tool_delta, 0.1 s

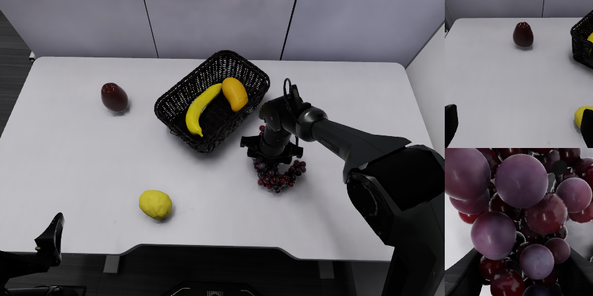R 115 667 319, 0 100 2, 98 0 -21, 53. L -315 458 110, -2 49 87, 100 6 -2, 100. Camera 693, 0 88 47, 100 0 0

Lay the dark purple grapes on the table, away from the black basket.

R501523473499500500490 L500500500
